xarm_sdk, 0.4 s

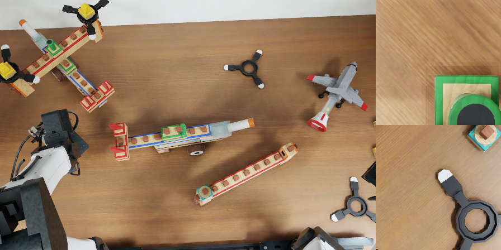R 152 -408 210, 30 -30 -91, -69 -72 0, 56. L 307 367 38, 31 36 -88, 72 -70 -3, 55. Camera 30 27 893, 36 -1 -93, -5 -100 -1
right.set_servo_cartesian([152.4, -408.1, 210.3, 179.8, -25.0, -43.9])
right.set_gripper_position(495)
left.set_servo_cartesian([306.8, 366.9, 37.6, -177.8, -28.0, 44.8])
left.set_gripper_position(485)

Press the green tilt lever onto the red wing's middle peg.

right.set_servo_cartesian([152.2, -408.4, 210.4, 179.8, -25.0, -43.9])
right.set_gripper_position(498)
left.set_servo_cartesian([317.8, 369.5, 10.7, -179.4, -28.3, 44.5])
left.set_gripper_position(494)
